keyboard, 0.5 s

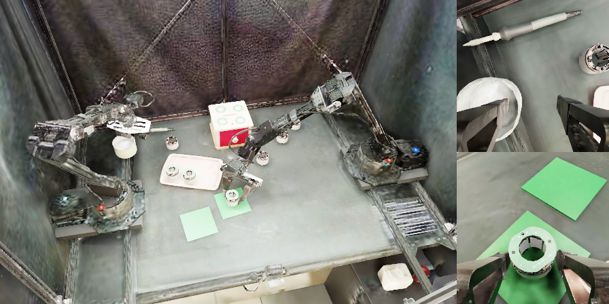R 16 1014 681, -36 68 -64, -86 2 51, 52. L -338 941 902, 7 93 37, 98 0 -18, 53. Camera 1040, 0 75 66, 100 0 0

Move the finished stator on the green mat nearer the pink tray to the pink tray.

R> s1 x21
